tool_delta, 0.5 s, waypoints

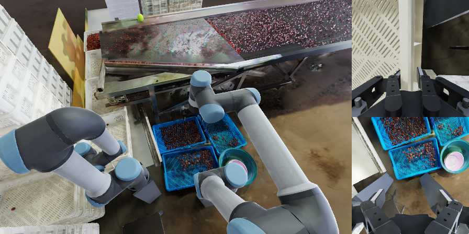R 95 664 436, 0 100 3, 100 0 -8, 85. L -500 1028 298, -1 100 0, 32 0 -95, 20. Camera 1292, 0 83 56, 100 0 0

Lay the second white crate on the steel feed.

R500500500 L501480515506500501480
